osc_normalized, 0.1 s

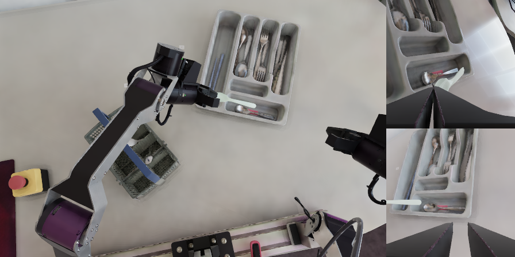R 226 -341 218, 64 11 -76, -27 -90 -35, 15. L 390 -106 152, 8 -75 -66, -65 -54 54, 2. Camera 147 -1 762, 26 -5 -96, -19 -98 0

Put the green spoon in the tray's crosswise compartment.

[0.000, 0.000, 0.000, 0.000, 0.000, 0.000, 0.62, 0.012, -0.063, -0.064, -0.026, 0.007, -0.008, 1.00]
